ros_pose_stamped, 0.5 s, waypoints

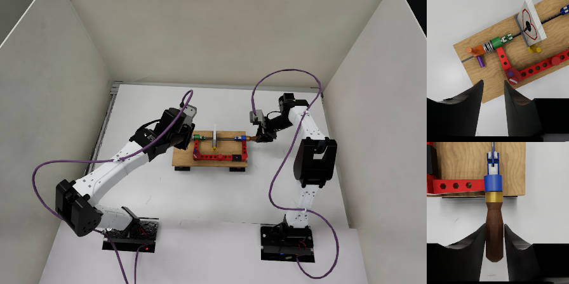R 394 -194 99, -4 71 -70, 100 2 -3, 26. L 319 106 203, 65 -28 -71, -40 -92 -1, 30. Camera -108 -23 984, 47 2 -88, 5 -100 0
right_pose: {position: {x: 0.3938, y: -0.1941, z: 0.0985}, orientation: {x: -0.649, y: -0.654, z: -0.261, w: 0.286}}
right_gripper: {position: 0.0258}
left_pose: {position: {x: 0.3186, y: 0.1059, z: 0.2028}, orientation: {x: 0.905, y: -0.191, z: 0.372, w: 0.075}}
left_gripper: {position: 0.0297}

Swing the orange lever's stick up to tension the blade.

right_pose: {position: {x: 0.3919, y: -0.1554, z: 0.0977}, orientation: {x: -0.639, y: -0.666, z: -0.260, w: 0.282}}
right_gripper: {position: 0.0137}
left_gripper: {position: 0.0299}
